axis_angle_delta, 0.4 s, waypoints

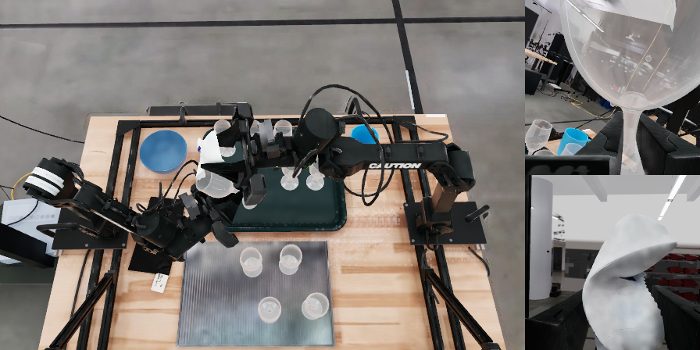R -12 106 506, -16 95 27, 99 16 4, 39. L -4 63 312, 57 -78 24, -79 -45 42, 8. Camera -302 4 1047, 42 1 -91, -1 -100 -1

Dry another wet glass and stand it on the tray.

right position: 0.0 -2.0 2.9; rotation: 0.31 0.11 0.94 0.4; gripper: 3.5
left position: 0.0 0.0 0.0; gripper: 0.0
